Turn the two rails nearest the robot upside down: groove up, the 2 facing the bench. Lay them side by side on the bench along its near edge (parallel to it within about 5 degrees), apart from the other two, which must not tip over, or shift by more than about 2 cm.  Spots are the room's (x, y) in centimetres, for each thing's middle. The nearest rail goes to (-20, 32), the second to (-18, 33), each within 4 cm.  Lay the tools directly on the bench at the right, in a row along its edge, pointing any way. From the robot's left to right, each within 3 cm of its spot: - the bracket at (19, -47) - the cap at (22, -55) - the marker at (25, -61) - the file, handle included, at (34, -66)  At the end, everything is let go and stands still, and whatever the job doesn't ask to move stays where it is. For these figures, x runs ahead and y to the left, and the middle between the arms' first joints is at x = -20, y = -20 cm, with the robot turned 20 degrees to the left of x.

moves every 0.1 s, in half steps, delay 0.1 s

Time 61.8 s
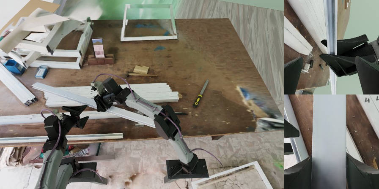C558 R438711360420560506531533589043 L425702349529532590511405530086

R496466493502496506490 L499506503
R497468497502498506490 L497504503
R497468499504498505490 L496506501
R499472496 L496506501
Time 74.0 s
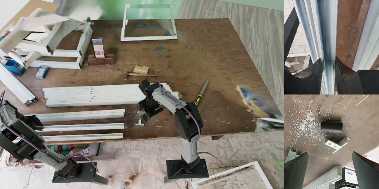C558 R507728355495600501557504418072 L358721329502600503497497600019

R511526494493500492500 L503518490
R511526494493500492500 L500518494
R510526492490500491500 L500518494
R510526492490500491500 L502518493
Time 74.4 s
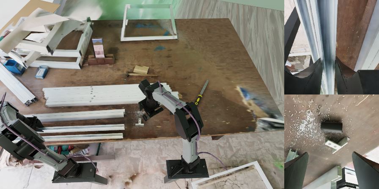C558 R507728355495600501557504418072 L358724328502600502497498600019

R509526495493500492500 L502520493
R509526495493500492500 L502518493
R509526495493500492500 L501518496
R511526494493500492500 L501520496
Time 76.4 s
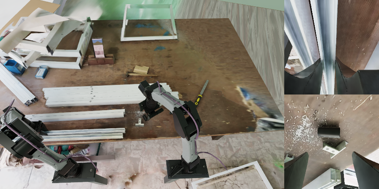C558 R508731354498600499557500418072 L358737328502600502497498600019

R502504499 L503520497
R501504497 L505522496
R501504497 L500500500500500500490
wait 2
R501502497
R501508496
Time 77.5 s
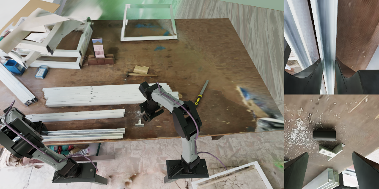C558 R509733353499600497556498417072 L358738328501600502497498600019

R493514498
R493516498
R493518498502502499500
R493516498
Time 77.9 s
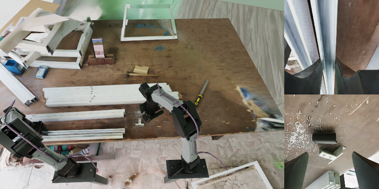C558 R509735353499600497555498416072 L358738328501600502497498600019

R493518498
R492518501
R493518498
R493518498
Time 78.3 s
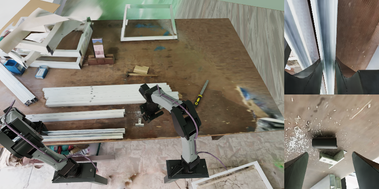C558 R509738353500600497554498416072 L358738328501600502497498600019

R493518498
R491516499
R493516498
R493518498
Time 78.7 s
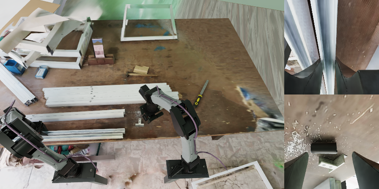C558 R509740353500600497554498416072 L358738328501600502497498600019

R493516498
R493518498
R491518499
R493516498
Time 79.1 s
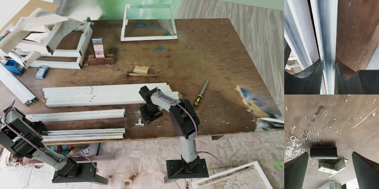C558 R509743353500600497554498416072 L358738328501600502497498600019

R492516496
R493518498
R500500500
R500500500
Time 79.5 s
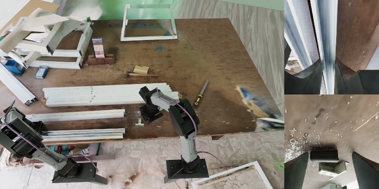C558 R509744353499600498554498416072 L358738328501600502497498600019

R499498498
R497496499
R497494499
R496492499
R496492499
R496492499500500500460 L500500500500500500514
R496492499500500500460 L500500500500500500509
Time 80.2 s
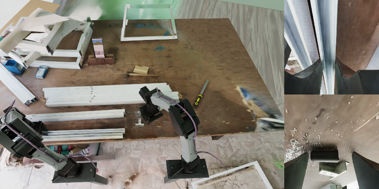C558 R509744353499600497554498416063 L358738328501600502497498600019

R494492502503500501460 L500500500500500500507
R493492504503498503461
R493494504503498501461
R494492502503498501461
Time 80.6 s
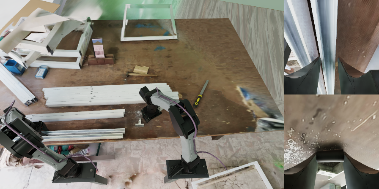C558 R509744353500600497554497416039 L358738328501600502497498600028

R493482504 L500488500
R493472504 L500474500
R494436506 L498442501
R491402511508498504490 L493412504
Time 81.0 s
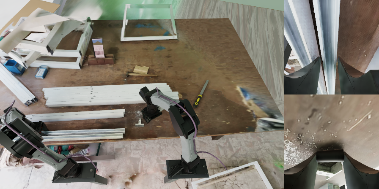C558 R510743351502600494553494416039 L359737327503600501497499600028

R520380523513486508490 L485378511507500508500
R553372526517474513490 L483356512508500510500
R596398527517460513490 L481354513511500513540
R618430523517448513490 L483366512509500514540
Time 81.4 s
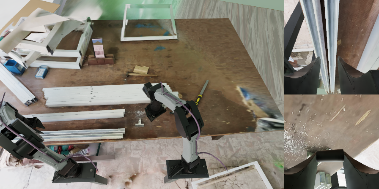C558 R518731351503600491557491418039 L359720327506600499497501600036

R632458508511440509490 L488398508508500510540
R641476492508434506490 L489422506507500508520
R641480492508430506490 L495452504504500507512
R642478494510428505490 L494472502504500505500
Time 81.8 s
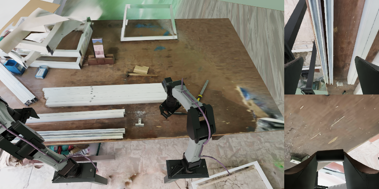C558 R541727352500600492572494431039 L358706328503600501497499600085

R641476498512426504490 L498482501
R641478498512426504490 L498484501
R644478500512426504490 L498484501
R645480499511426502490 L498484501
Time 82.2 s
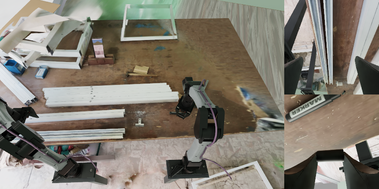C558 R566726351499600492588497453039 L357705328502600502497498600085

R644480502511424502490 L498482501
R646480507513424502490 L498484501
R641500515513428500490 L498486501
R634524516509430501490 L498488501
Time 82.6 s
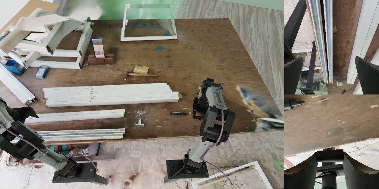C558 R587726349499600493597500476039 L357705328502600502497498600085

R591558518506446500490 L498488501
R551576521508460499490 L498488501
R517566513506474500490 L498488501
R499556498499484504490 L498488501
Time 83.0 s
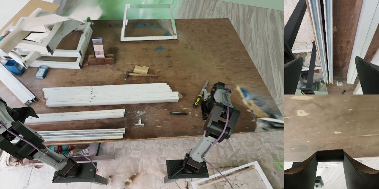C558 R605736351501600497600499501039 L357705328502600502497498600085

R498540501501490504490 L498490501
R500532506503492503490 L499492498
R498520505503494503490 L499494498
R498510505 L499494498
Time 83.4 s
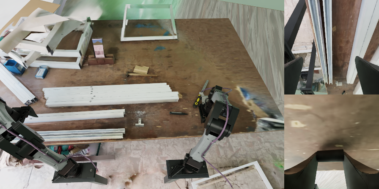C558 R605743350501600496600500505039 L357704328501600502497498600085

R498504505 L500494500
R498502507 L500494500
R498502507 L500496500
R498502507
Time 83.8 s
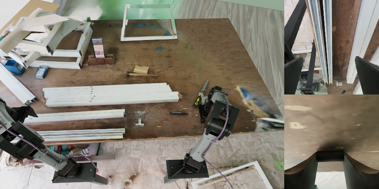C558 R605744350500600495600500505039 L357704328501600502497498600085

R498502507 L501496497
R500502506
R500502506
R500502506
R500502506
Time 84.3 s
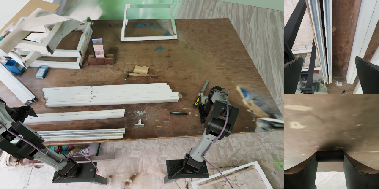C558 R605744350500600495600500506039 L357704328501600502497498600085

R500502506
R500502506
R499502504
R499502504
R499502504
R498502505
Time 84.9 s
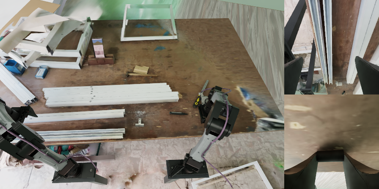C558 R605744350500600496600500506039 L357703328501600503497497600085

R498502505
R498500505503500501517
R498498505503500501517
R498484505503500501515
R494470500
R494436502
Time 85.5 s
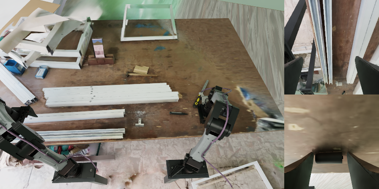C558 R605744351501600496600499507055 L357703328501600503497497600086

R499402511
R481376525512500498500
R460360531519502494500
R417390528519504494491
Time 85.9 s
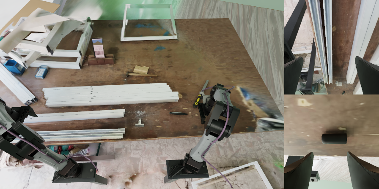C558 R603734347498599489600503507055 L357703328501600503497497600086

R381424528517506494491
R360452516512508498494
R352468500506512500500
R351474490504516501500
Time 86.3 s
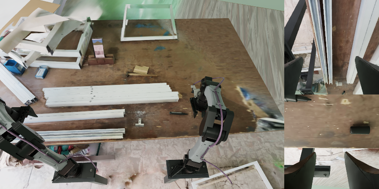C558 R589725352501600495599500511046 L357703328501600503497497600086

R351474490504518501500
R353474489504520501500
R353474489505520502500
R353474489505520502500
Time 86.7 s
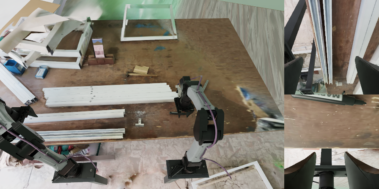C558 R562724351502600495599499510046 L357703328501600503497497600086

R352472493507520502500
R350472500507520502500
R350476505505520502500
R351482502503520501500
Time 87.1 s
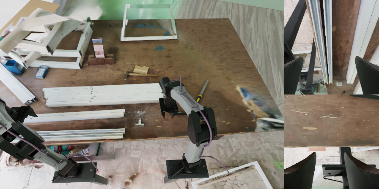C558 R539723350502600497600499508046 L357703328501600503497497600086

R350482500503518503500
R350482500505518502500
R349484499503518503500
R375514500503516503500
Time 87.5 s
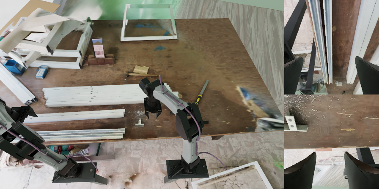C558 R516723350502600497600498506046 L357703328501600503497497600086

R401542500503514503500
R442546499503514501500
R466536499503510501500
R482514496503508501500
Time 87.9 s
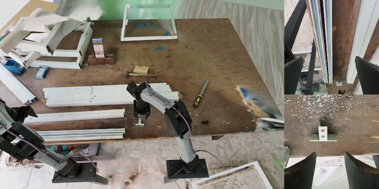C558 R502730350501600497600499502046 L357703328501600503497497600086

R490506489
R492500488
R492500490
R492498490
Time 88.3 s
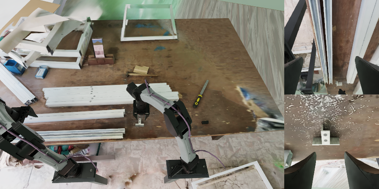C558 R502731350500600497600500500046 L357703328501600503497497600086

R490498491
R490498491
R490498491
R490498491
R490498491
R493498492
R496498495
hold
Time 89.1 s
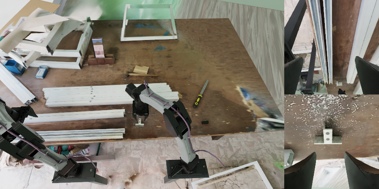C558 R501732349500600497600500499046 L357703328501600503497497600086

hold
hold
R497512499
R493524498
R493542498
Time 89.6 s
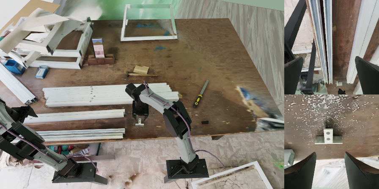C558 R500732349500600498600500499046 L357703328501600503497497600086

R497554497
R501550496
R502540495
R501532497
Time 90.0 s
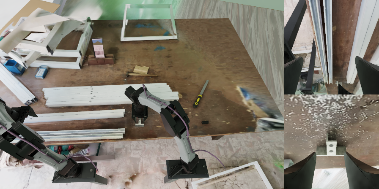C558 R499739349500600497600500499046 L357703328501600503497497600086

R502532499
R502530499
R504528499
R504520499
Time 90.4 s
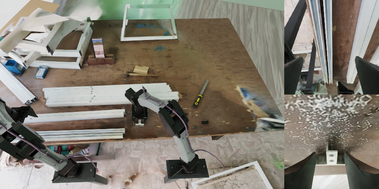C558 R499743349500600498600500499046 L357703328501600503497497600086

R502512499
R502512499499500498460
R504512499499500498460
R504512499499500498473
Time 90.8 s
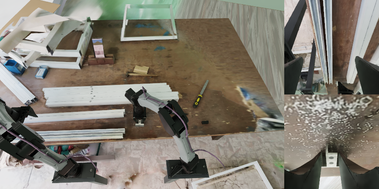C558 R499744349501600498600499499020 L357703328501600503497497600086

R501512497500500500486
R501512497500500500486
R501512497497500499486
R501500497
R501488497
R502456499
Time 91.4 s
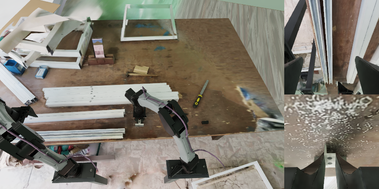C558 R499744349501600497600499499014 L357703328501600503497497600086

R497422503
R510390516506498506490
R527372524512498511490
R570392525513498513490
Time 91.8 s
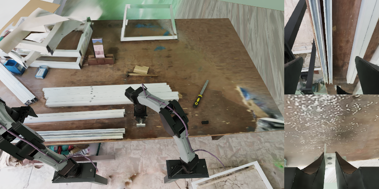C558 R503736345507599491600493499014 L357703328501600503497497600086

R601414537516496516490
R632444529512494511490
R643470517506490506490
R642480513506486504490
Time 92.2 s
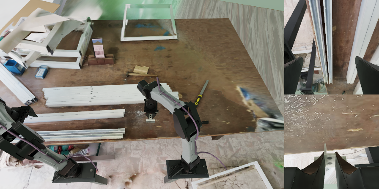C558 R519726348503600494600497496014 L357703328501600503497497600086

R642480513508484506490
R642478513510484505490
R644478512510482505490
R644478512510482505490
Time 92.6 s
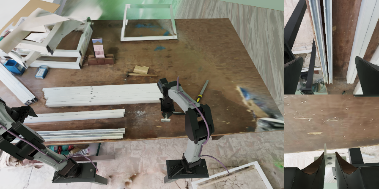C558 R542726350502600493600498497014 L357703328501600503497497600086

R644482512510482503490
R643482510510482503490
R643482510510480503490
R630510509509480501490
